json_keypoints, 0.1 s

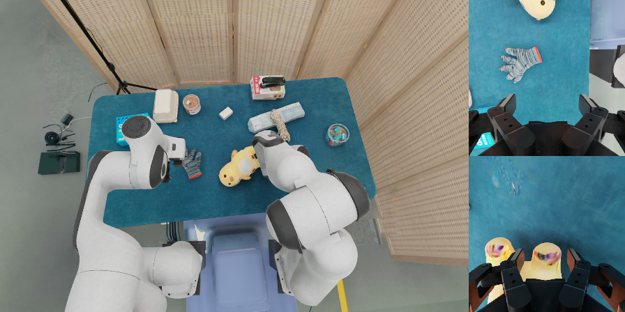R 425 -117 44, 21 36 -91, -88 -34 -34, 59. L 334 251 313, 0 1 -100, -100 0 0, 85. Camera 75 20 1170, 32 -1 -95, -2 -100 0
{"right": {"points": [399.3, -160.0, 153.0, 459.5, -103.9, 57.2, 390.0, -130.4, 30.5]}, "left": {"points": [333.8, 250.0, 432.6, 281.4, 251.5, 312.6, 386.4, 251.5, 312.7]}}

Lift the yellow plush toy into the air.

{"right": {"points": [401.1, -158.3, 146.6, 461.5, -102.0, 51.1, 392.0, -128.2, 24.3]}}
